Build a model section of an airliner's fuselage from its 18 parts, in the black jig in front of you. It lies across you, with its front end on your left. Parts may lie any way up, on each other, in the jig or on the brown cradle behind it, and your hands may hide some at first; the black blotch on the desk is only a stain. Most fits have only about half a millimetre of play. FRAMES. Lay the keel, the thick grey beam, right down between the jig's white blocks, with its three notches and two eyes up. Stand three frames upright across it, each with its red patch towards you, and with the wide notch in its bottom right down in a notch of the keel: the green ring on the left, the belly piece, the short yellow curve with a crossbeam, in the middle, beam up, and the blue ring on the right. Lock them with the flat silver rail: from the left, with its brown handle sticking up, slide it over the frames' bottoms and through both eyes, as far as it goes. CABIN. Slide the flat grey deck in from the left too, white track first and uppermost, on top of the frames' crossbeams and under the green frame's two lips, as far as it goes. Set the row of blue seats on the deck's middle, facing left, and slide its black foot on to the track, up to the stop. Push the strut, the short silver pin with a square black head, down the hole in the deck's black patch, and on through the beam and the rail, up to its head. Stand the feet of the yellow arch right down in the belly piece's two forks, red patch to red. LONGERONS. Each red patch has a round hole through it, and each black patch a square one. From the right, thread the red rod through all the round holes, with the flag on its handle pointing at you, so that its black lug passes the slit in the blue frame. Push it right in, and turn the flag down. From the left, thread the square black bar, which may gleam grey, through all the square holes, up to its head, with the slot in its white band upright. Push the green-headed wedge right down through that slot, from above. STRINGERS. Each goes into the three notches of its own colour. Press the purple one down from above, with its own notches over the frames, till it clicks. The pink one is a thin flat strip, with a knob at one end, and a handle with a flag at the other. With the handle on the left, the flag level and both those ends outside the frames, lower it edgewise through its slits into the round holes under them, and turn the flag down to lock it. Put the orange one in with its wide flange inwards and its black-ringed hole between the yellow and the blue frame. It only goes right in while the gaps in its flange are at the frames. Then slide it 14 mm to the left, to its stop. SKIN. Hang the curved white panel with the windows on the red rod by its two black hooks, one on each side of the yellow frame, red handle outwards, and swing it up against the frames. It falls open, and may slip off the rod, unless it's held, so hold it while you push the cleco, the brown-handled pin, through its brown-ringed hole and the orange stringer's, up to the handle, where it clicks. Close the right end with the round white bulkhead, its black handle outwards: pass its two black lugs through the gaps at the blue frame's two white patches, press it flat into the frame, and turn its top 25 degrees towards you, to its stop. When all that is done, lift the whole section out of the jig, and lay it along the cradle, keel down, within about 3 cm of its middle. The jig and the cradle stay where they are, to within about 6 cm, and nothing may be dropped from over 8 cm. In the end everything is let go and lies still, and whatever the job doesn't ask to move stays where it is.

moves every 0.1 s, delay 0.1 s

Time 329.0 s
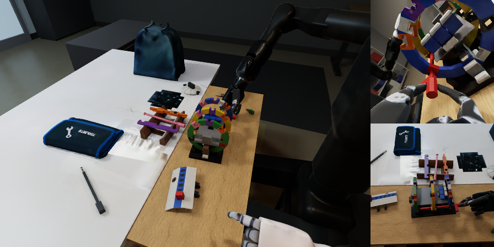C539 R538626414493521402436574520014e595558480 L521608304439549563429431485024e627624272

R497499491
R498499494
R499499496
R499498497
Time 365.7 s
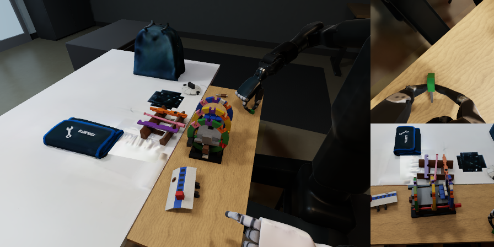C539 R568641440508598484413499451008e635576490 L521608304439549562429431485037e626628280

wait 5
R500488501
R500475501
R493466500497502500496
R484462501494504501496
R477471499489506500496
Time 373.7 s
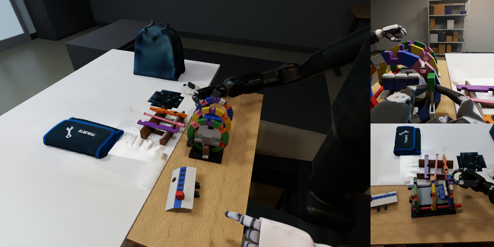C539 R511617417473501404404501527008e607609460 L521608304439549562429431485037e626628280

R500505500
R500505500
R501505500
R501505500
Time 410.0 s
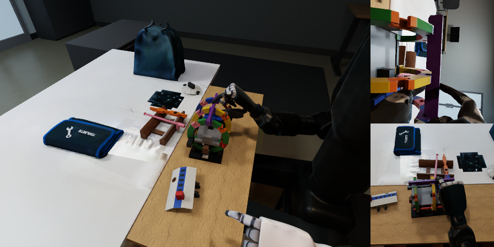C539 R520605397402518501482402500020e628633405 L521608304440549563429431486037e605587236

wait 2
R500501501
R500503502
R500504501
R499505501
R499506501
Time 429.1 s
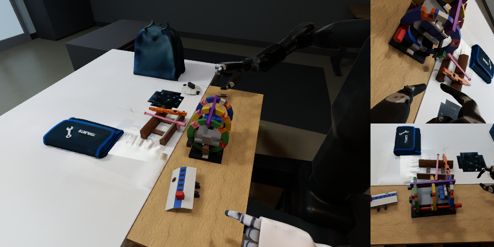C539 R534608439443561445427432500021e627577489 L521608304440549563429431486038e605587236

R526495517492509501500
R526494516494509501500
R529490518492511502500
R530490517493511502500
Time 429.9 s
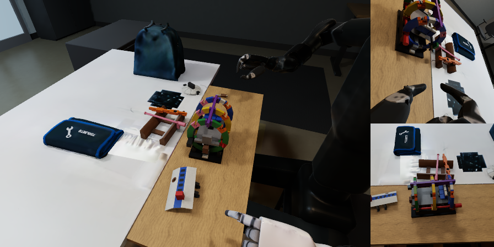C539 R554601450426547452435431532021e650574491 L521608304440549563429431486038e605587236

R514497509499504500500
R510496507500503500500
R509494507500504501500
R509493506500503501500
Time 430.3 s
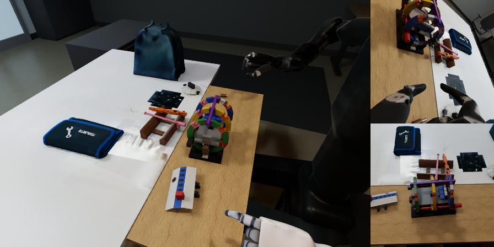C539 R558601452424546455437432537021e656572491 L521608304440549563429431486038e605587236

R508495506501503501500
R507495506e512500498
R507495505501502501500e513501497
R508496505500503501500
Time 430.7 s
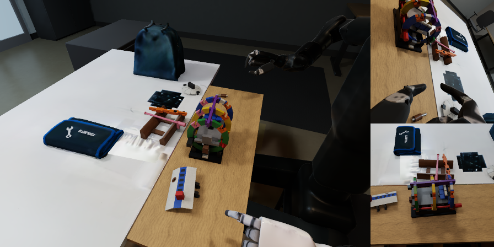C539 R561599454422545457439431539021e659571490 L521608304440549563429431486038e605587236

R507497504
R504497503
R501496502
R500496501
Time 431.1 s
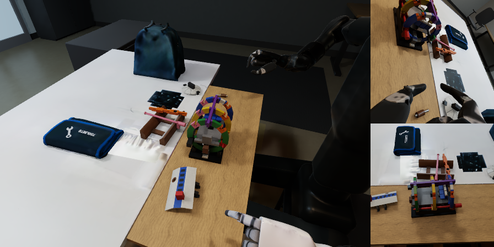C539 R563600455421546458439432540021e661571490 L521608304440549563429431486038e605587236

R499496501
R499496501
R499496501
R500496501
R500498501
hold
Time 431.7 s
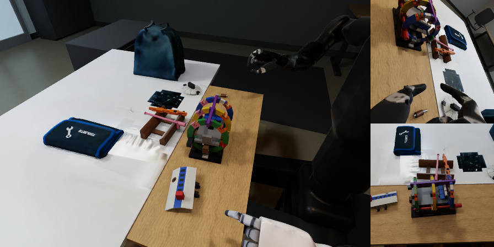C539 R563599455421545458440431540021e661571490 L521608304440549563429431486038e605587236

hold
hold
L497499509497503502479
L494498518493505504479
L489496529490508506491
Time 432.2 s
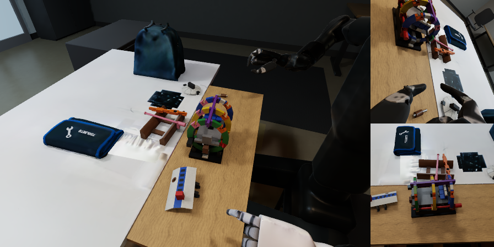C539 R563599455421545458440431540021e661571490 L520608307440551562430429491020e603588237

L487493535489510508500e477519510
L485491539489511510500e477522513
L484492537490510509500
L488495526493507506500
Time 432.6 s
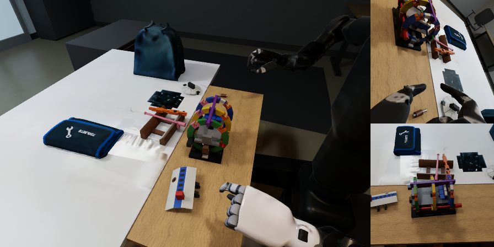C539 R563599455421545458440431540021e661571490 L516607320444556561438423514020e595594240

L488495527492507507500e483518514
L487497532489509508500e481522518
L489496525494506505500
L488494526494507507500
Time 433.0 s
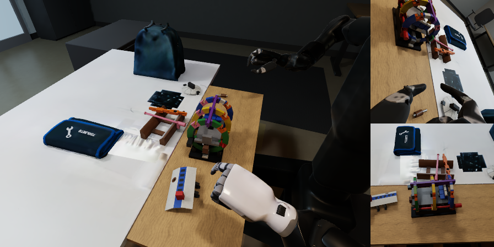C539 R563599455421545458440431540021e661571490 L512607329445559559446421529020e588598244

L488497532490509508500
L490498527492507506500e484518519
L489495529493508507500e484521522
L487498532491508507500
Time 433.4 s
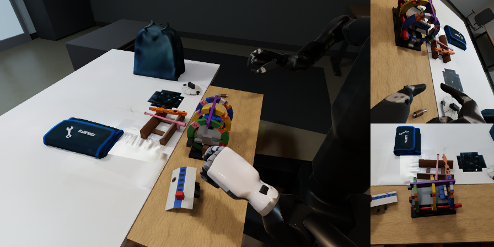C539 R563599455421545458440431540021e661571490 L508607340446562557458422545020e579602250

L489498526493506505500
L489495528493508507500e476509520
L488499533490510508500e472508524
L489499527493507505500
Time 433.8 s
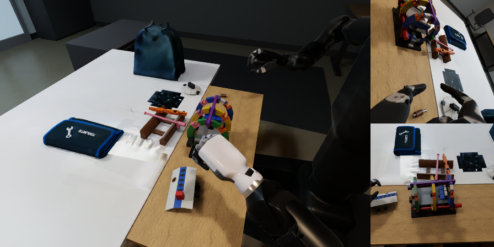C539 R563599455421545458440431540021e661571490 L505608351447566554470426560020e570605257

L488496528493507506500
L488500533489509508500
L491500528492507506500
L490497529492507507500
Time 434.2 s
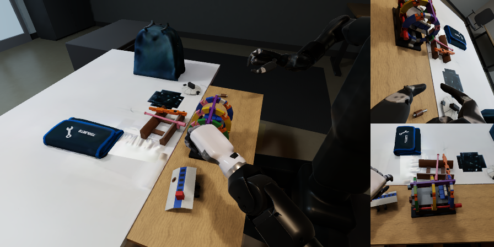C539 R563599455421545458440431540021e661571490 L501609361447567551482432571020e560605265

L488501533489509508500
L490500528492508506500
L489497529493508506500
L488502533489509508500
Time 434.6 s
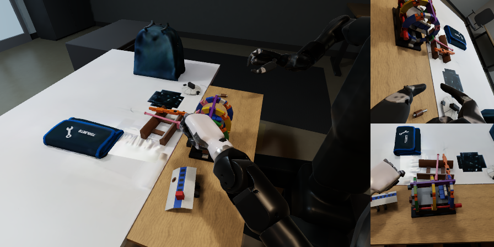C539 R563599455421545458440431540021e661571490 L497610370446570548495441580020e551603272

L491502529492507506500
L490499531492508506500
L488503533489509508500e469477528
L490501528492507506500e472476522
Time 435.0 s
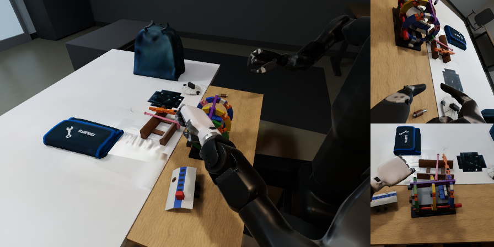C539 R563599455421545458440431540021e661571490 L493614381446572542508454588020e542599281

L490498530492508507500
L487501533490509509500
L492502529492508507500
L493500532492508506500e477473532
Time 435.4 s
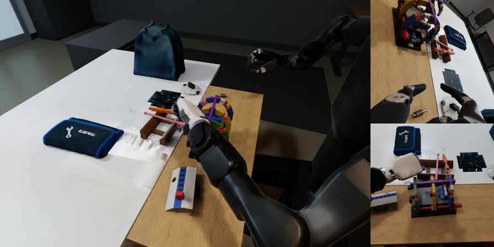C539 R563599455421545458440431540021e661571490 L490616392443572539520466592020e533591292

L490504535489510507500e476467538
L489501529491508507500
L490498532492508508500
L491504533490509508500
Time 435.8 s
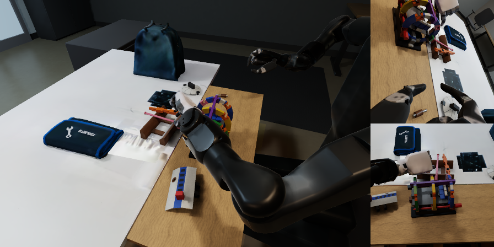C539 R563599455421545458440431540021e661571490 L486618401441572536531478593020e527583302

L494506530491508506500e488473539
L495506526494506504500e491475536
L491505521494505505500
L492506518495504504500
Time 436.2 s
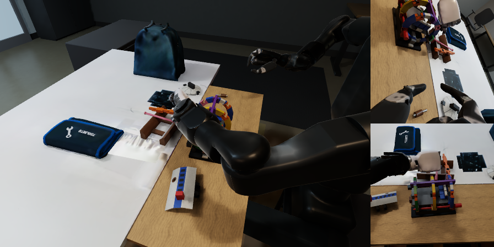C539 R563599455421545458440431540021e661571490 L484622410440573534540491591020e524577315

L496507516496504503500
L500504510498503502500e498488516
L499505506e498488511
L497505503
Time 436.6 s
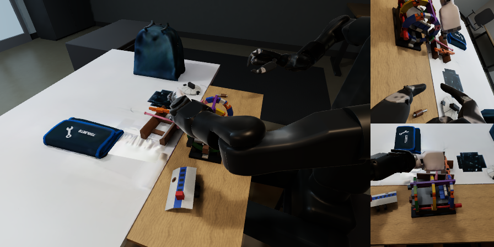C539 R563599455421545458440431540021e661571490 L482625414439572533544496590020e523574323

L496505503
L498507504
L498508503
L499508503e501497510
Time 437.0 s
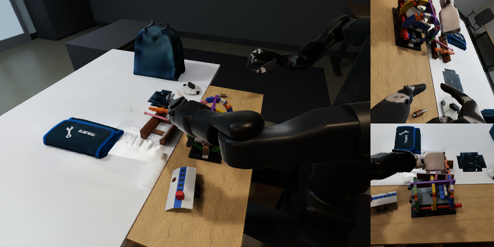C539 R563599455421545458440431540021e661571490 L480627415439572533544496590020e524573326

L500506502e500495508
L500504501
L500498503
L500498503
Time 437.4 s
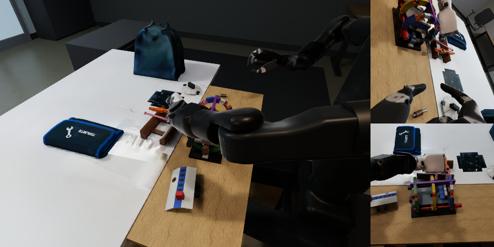C539 R563599455421545458440431540021e661571490 L480630415439572532544497590020e524573327

L501499502
L501499502
hold
hold
hold
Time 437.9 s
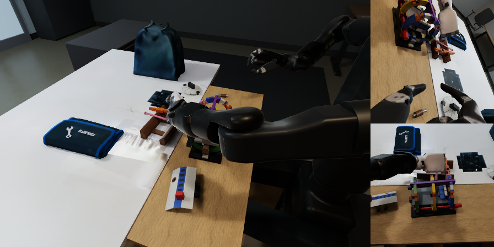C539 R563599455421545458440431540021e661571490 L480629415439572533544497590020e524572328

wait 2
L499503500
L498505500
L497507500
L498507501
